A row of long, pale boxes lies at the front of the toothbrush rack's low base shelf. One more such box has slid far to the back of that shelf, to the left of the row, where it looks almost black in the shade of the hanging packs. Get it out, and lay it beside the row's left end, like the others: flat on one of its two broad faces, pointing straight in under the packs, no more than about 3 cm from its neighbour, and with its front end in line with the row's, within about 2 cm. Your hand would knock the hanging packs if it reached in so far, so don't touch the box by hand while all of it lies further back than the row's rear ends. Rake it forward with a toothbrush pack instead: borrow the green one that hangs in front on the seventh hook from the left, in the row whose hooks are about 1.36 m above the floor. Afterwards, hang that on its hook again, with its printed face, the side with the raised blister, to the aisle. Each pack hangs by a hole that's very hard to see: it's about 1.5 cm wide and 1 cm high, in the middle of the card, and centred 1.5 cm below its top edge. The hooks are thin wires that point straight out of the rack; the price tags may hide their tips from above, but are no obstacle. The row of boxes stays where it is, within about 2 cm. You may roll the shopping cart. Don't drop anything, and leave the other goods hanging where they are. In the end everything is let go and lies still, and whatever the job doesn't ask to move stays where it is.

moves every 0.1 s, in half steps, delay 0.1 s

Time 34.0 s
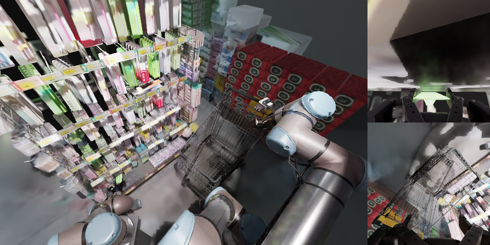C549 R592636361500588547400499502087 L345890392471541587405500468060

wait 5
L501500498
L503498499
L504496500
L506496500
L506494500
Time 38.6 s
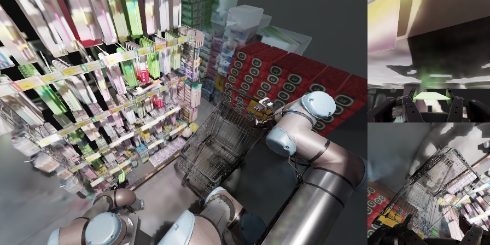C549 R592636361500588547400499502087 L353886393470541586406500467060

L507498503
L507498503
L507498503
L507498503
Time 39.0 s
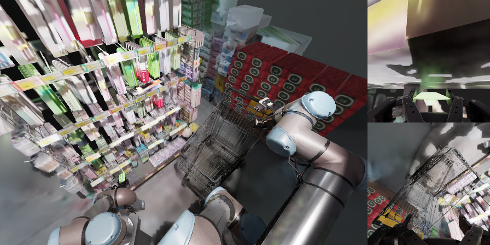C549 R592636361500588547400499502087 L354886394469541586406500466060

L506500502
L506500502
L507500503
L507500503
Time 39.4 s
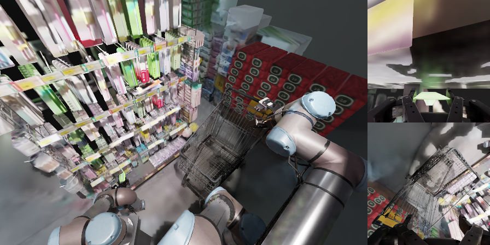C549 R592636361500588547400499502087 L354886394469541586406500466060

L507500503
L507500503
L507500503
L507498503
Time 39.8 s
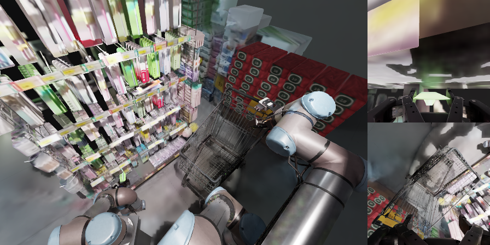C549 R592636361500588547400499502087 L355886394469541586406500466060

L507498503
L507498503
L507498503500498500490
L507500503
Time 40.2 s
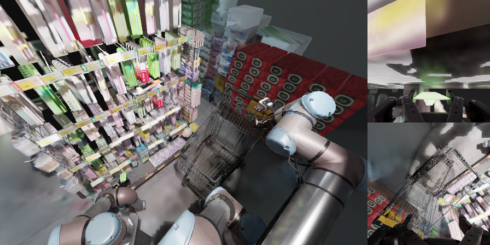C549 R592636361500588547400499502087 L356886395469541586406500466060

L505500504
L502500507
L500500506
L497500507
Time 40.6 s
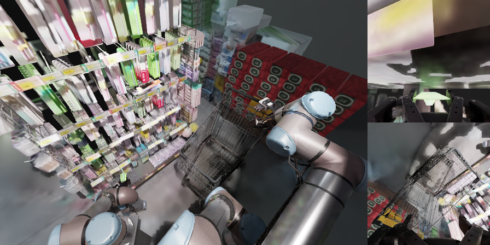C549 R592636361500588547400499502087 L357886395469541586406500466060

L496500509
L496500509
L496500509
L497500507
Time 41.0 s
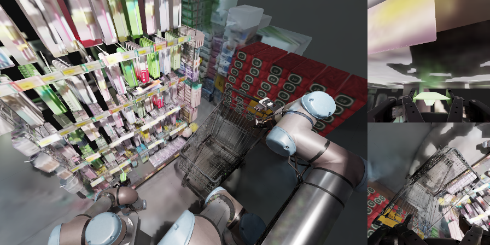C549 R592636361500588547400499502087 L356886396469541586406500466060

L497500507
L497500507
L495500507
L495500507
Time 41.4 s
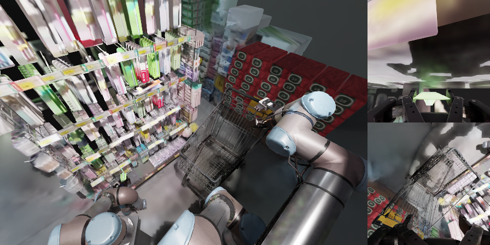C549 R592636361500588547400499502087 L356885397469541586406500466060

L495500507
L497502507
L497502507
L497502507
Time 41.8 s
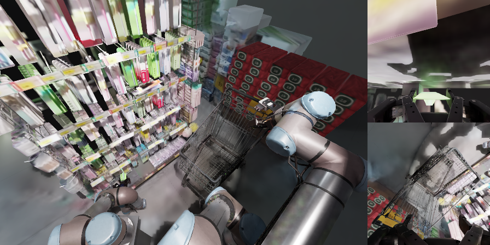C549 R592636361500588547400499502087 L356885398469541586406500465060

L496502505
L497504503
L497504503
L497504503
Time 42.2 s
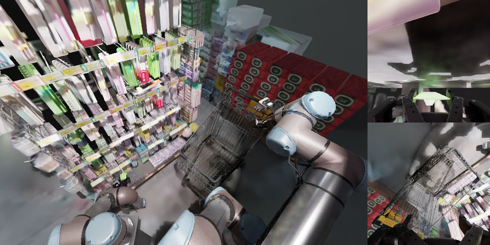C549 R592636361500588547400499502087 L355885399469541586406500465060

L497504503
L497504503
L497504503
L497504501
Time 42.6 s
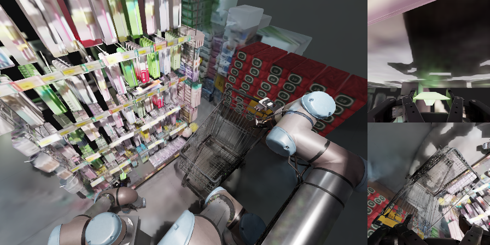C549 R592636361500588547400499502087 L355885400469541586406500465060

L497504501
L497504503
L499502504
L499502504
